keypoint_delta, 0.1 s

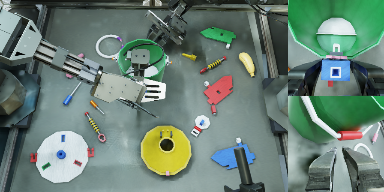R 1 786 566, -63 50 -59, -74 -62 26, 9. L -19 765 390, 4 87 49, 100 -1 -5, 57. Camera 836, -1 90 44, 100 1 0

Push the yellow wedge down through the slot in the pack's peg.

R508494505497499502503505500 L500500500504501500495500501
